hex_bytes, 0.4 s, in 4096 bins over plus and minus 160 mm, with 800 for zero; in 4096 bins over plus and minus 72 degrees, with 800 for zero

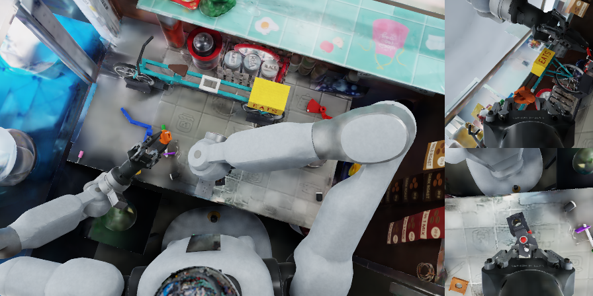R -12 1049 131, 3 100 8, -94 0 33, 19. L -172 1001 211, 74 -26 62, 49 84 -24, 43. Camera 1182, 0 98 18, 100 0 0

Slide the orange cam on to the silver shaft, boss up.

76C9247046BF85E878C36800800800800800800B64
